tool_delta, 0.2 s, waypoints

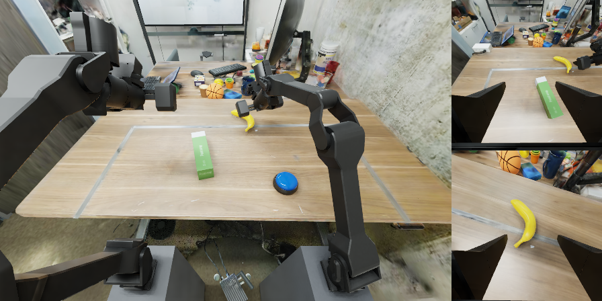R 124 428 646, -10 78 62, 96 -9 28, 86. L -210 249 418, 4 62 79, 100 -2 -3, 86. Camera 545, -1 73 69, 100 1 0

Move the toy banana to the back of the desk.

R503502498499501501500 L500500500500500500500
